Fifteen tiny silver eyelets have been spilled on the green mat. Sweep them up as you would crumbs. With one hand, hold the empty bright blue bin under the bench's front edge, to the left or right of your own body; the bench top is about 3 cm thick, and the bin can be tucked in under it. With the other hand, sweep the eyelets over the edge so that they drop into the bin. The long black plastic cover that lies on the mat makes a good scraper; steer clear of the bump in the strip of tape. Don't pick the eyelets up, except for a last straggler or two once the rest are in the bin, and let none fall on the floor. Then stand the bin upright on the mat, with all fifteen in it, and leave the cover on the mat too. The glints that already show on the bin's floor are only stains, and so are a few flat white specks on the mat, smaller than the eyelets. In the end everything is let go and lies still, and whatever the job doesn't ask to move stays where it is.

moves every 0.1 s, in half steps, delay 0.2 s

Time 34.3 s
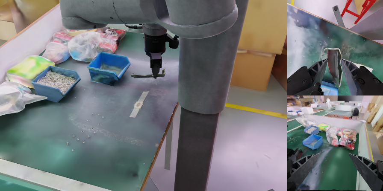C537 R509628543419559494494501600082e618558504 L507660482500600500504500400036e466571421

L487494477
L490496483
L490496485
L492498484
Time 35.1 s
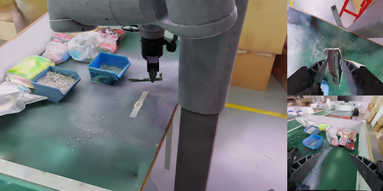C537 R509628543419559494494501600082e618558504 L504659474500600500504500400036e462570415

L493498490
L493498490
L494498492
L494498492
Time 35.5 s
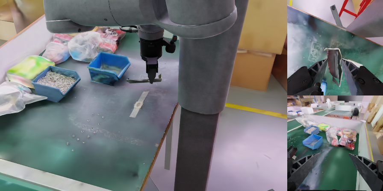C537 R509628543419559494494501600082e618558504 L504658472500600500504500400036e461569413

L494498492
L493498490
L493500490
L494500492
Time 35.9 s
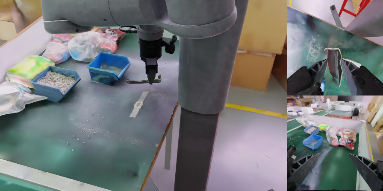C537 R509628543419559494494501600082e618558504 L503658470500600500504500400036e460569412

L494498492
L494498492
L492498493
L494498492
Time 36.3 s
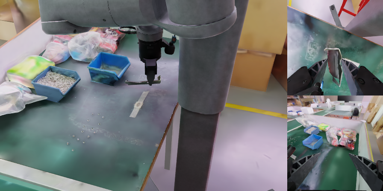C537 R509628543419559494494501600082e618558504 L503658468500600500504500400036e459568410

L495498494
L496500495
L496500500
L496500500
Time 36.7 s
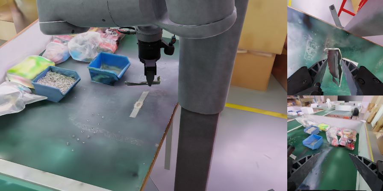C537 R509628543419559494494501600082e618558504 L502657467500600500504500400036e458568409

hold
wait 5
L491502500e498498496
L470506497503506505500e492490488
L439510493505512511500e487480477
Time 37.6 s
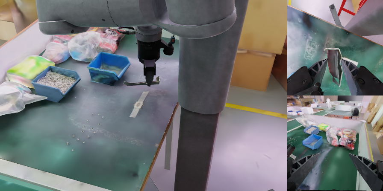C537 R509628543419559494494501600082e618558504 L502657467500600500504500400036e458567408

L412512487508518516500e481470465
L388512478508522521500e478460453
L373508465506526522500e475452443
L365502454505528520500e477444433
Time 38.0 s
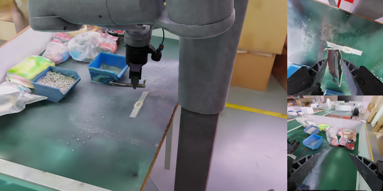C537 R509628543419559494494501600082e618558504 L488660466491599506493505400036e455563403

L365496440502530519500e483440426
L371490424497532517500e488438419
L385486408494532512500e495436416
L402484396492530506500e503436412
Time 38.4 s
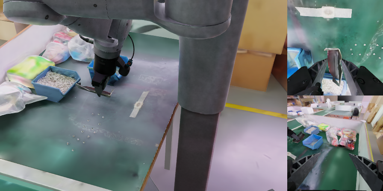C537 R509628543419559494494501600082e618558504 L461660457480597513469506405036e451552390

L418482384487528502500e511440411
L440480378488524497500e518446412
L463480376488520493500e525452413
L483482380488516488500e529462417
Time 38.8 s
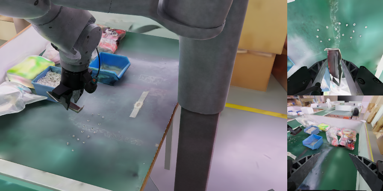C537 R509628543419559494494501600082e618558504 L443657436480597512447500415036e452540372

L498484388487514486500e531470425
L509484398489510485500e531476434
L519488414490508485500e531482443
L518490431493506486500e525488455
